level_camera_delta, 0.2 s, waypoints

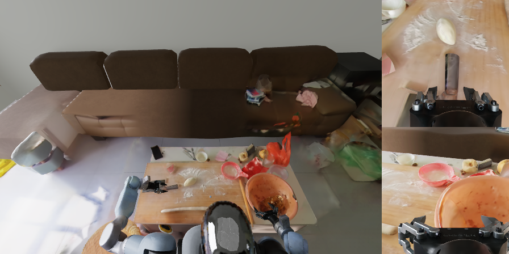R 428 1120 354, -16 59 79, 98 -1 21, 103. L -236 1264 531, 69 71 15, 22 0 -98, 52. Camera 1297, -2 72 69, 100 3 0

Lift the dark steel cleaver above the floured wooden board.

R500500500500500500460 L500501500500499500460
